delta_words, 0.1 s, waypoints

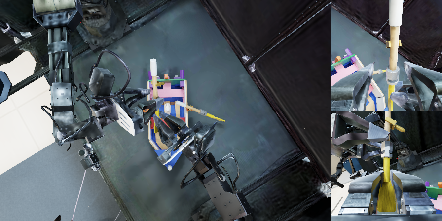R -18 554 37, -65 5 76, 69 48 55, 10. L -34 516 85, 78 42 46, 62 -58 -53, 46. Camera 863, 0 100 9, 100 0 0

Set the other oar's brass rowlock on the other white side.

R left 1 down 7 tipnear 2 cw 2 tipright 2 close 10 L left 1 up 4 away 5 ccw 1 tipleft 1 close 1
